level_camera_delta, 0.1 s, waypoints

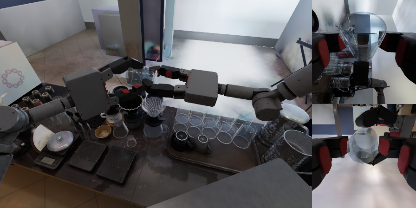R -35 349 552, -96 1 28, -28 0 -96, 51. L -67 347 571, 79 0 62, 0 -100 -1, 61. Base. Head -18 42. Camera 702, 0 67 74, 100 0 0

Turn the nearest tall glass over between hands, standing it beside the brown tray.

R501498501500500500534 L500502500500500500486 B500500500 E500500
